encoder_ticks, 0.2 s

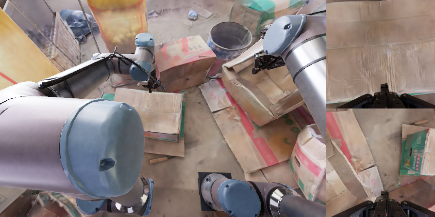R joints -93 -83 -100 -79 99 1, 472 -366 505, 14 14 -98, 3 99 15, 0. L joints -93 -106 -106 -65 91 9, 510 97 278, -12 1 -99, 19 98 -1, 0. Camera 82 0 945, 42 3 -91, 3 -100 -1
992,1099,906,1151,3171,2059,0,993,840,839,1311,3081,2148,0

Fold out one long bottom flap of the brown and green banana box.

992,1099,906,1151,3171,2059,0,1001,867,801,1309,3083,2140,0
